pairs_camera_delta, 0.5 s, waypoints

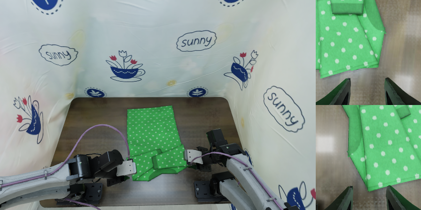R 156 273 787, -58 42 70, 0 -86 52, 36. L -140 304 741, 49 40 78, 19 82 -54, 38. Camera 880, 3 -56 -83

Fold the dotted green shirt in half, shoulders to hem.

R: position x=-2 y=+0 z=-7 rotation rx=-2.5 ry=-10.5 rz=-2.9 grip=+1 | L: position x=+19 y=+9 z=+6 rotation rx=+1.8 ry=-2.0 rz=-4.2 grip=+1
